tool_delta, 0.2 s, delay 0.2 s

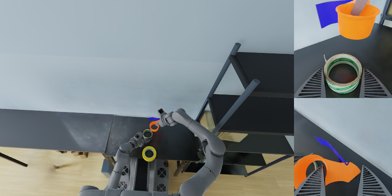R 137 1146 650, -11 90 43, 84 -15 52, 91. L 17 1270 581, 53 57 63, 76 1 -65, 93. Camera 1285, 1 78 62, 100 -1 0

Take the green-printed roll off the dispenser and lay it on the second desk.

R500500500500500500460 L500500500500500500492
